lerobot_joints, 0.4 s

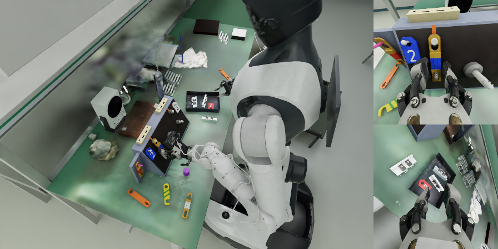R joints -37 14 -21 -131 -76 22 -3, 260 -289 128, 71 41 -57, 70 -46 55, 35. L joints 110 -71 -63 -115 82 35 -6, 375 191 129, 96 6 -28, 6 -100 -3, 34. Camera 48 628 995, 26 -56 -79, -91 -41 0
{"right_j1.pos": -36.9, "right_j2.pos": 13.6, "right_j3.pos": -20.8, "right_j4.pos": -131.1, "right_j5.pos": -76.0, "right_j6.pos": 22.2, "right_j7.pos": -3.1, "right_grip.pos": 29, "left_j1.pos": 109.8, "left_j2.pos": -71.4, "left_j3.pos": -62.7, "left_j4.pos": -114.8, "left_j5.pos": 82.3, "left_j6.pos": 34.6, "left_j7.pos": -6.0, "left_grip.pos": 28}

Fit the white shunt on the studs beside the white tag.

{"right_j1.pos": -36.9, "right_j2.pos": 13.6, "right_j3.pos": -20.8, "right_j4.pos": -131.1, "right_j5.pos": -76.0, "right_j6.pos": 22.2, "right_j7.pos": -3.1, "right_grip.pos": 30, "left_j1.pos": 110.8, "left_j2.pos": -71.2, "left_j3.pos": -62.6, "left_j4.pos": -115.7, "left_j5.pos": 82.5, "left_j6.pos": 34.8, "left_j7.pos": -5.8, "left_grip.pos": 29}
